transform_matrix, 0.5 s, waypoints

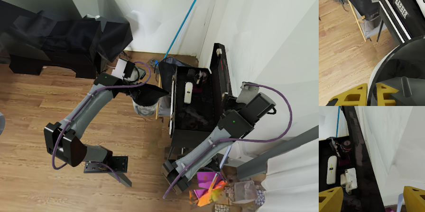R 184 -349 322, 82 -29 -50, -33 -94 0, 62. L 304 75 230, 50 -28 -82, -52 -85 -2, 5. Camera -193 -21 908, 51 -2 -86, -1 -100 1
right matrix: 0.474 -0.332 0.815 0.184 -0.165 -0.943 -0.289 -0.349 0.865 0.003 -0.502 0.322; gripper: 0.062
left matrix: 0.695 -0.519 0.497 0.304 -0.436 -0.854 -0.282 0.075 0.571 -0.021 -0.820 0.230; gripper: 0.005

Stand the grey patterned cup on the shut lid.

right matrix: 0.474 -0.332 0.815 0.184 -0.165 -0.943 -0.288 -0.348 0.865 0.003 -0.502 0.322; gripper: 0.063
left matrix: 0.657 -0.564 0.500 0.292 -0.444 -0.826 -0.347 0.114 0.609 0.006 -0.793 0.246; gripper: 0.000
